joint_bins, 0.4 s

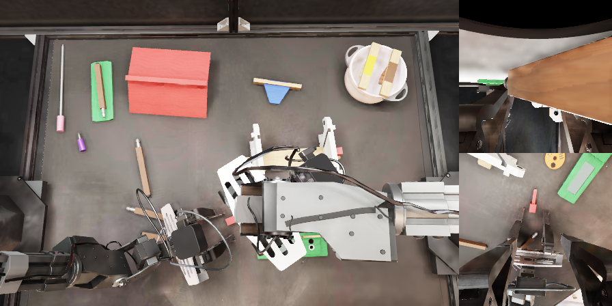R joints -1 15 -5 -1 75 146, 18 -25 164, 0 7 -100, -85 -53 -4, 49. L joints -14 25 45 -45 -44 18, -1 19 12, 31 -81 -49, 93 36 -1, 43. Camera 4 -1 705, 20 1 -98, -1 -100 -1

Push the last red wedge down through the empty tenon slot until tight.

128 128 128 128 128 128 218 128 128 127 127 129 129 190
